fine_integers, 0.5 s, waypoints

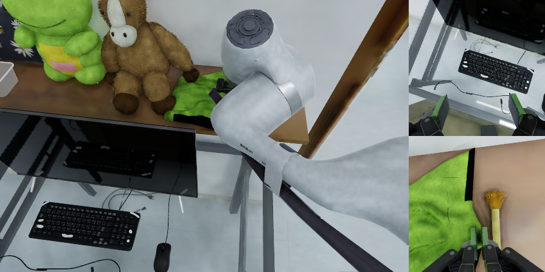R 529 -226 42, 42 -21 -88, -43 -90 1, 9. L 353 442 -5, 47 -1 -88, 0 -100 1, 88. Camera 69 -15 557, 56 -13 -82, -22 -97 0
52910,-22617,4160,28685,-6498,7146,922,35280,44244,-481,30376,65,7670,8759

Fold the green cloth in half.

53065,-22327,4500,28807,-6443,7150,0,35280,44245,-479,30376,65,7671,8760
